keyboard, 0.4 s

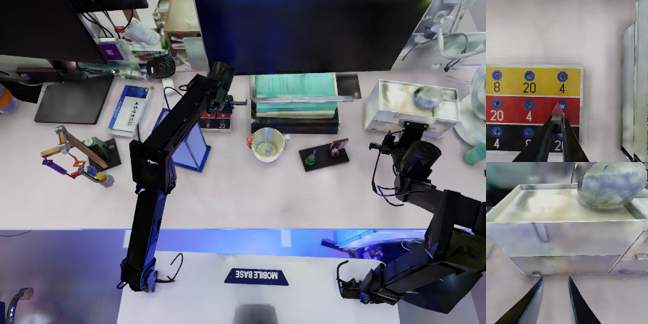R 436 799 417, 17 42 89, 98 0 -19, 27. L -103 812 533, -1 91 40, 100 1 -1, 11. Camera 866, -4 92 38, 100 4 0

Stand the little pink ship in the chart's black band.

L> d3 f1 w2 x11
